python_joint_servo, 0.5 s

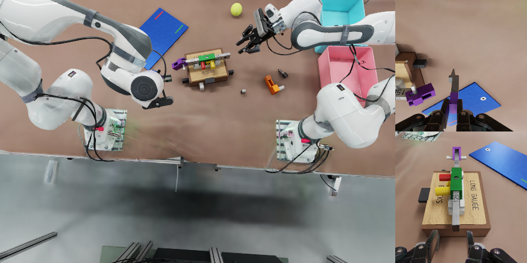R joints 118 -69 -97 -142 -47 147 -50, 387 -169 172, -16 69 -71, 97 23 1, 41. L joints 59 37 -145 -156 51 103 49, 154 207 242, 50 11 -86, -25 97 -3, 12. Camera -246 9 1035, 22 1 -98, 6 -100 0
right.servo_j([2.051, -1.204, -1.693, -2.485, -0.822, 2.571, -0.867])
right.gripper.move(0.041)
left.servo_j([1.027, 0.649, -2.539, -2.715, 0.894, 1.793, 0.853])
left.gripper.move(0.012)

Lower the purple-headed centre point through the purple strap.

right.gripper.move(0.040)
left.servo_j([1.021, 0.662, -2.548, -2.714, 0.890, 1.739, 0.853])
left.gripper.move(0.000)
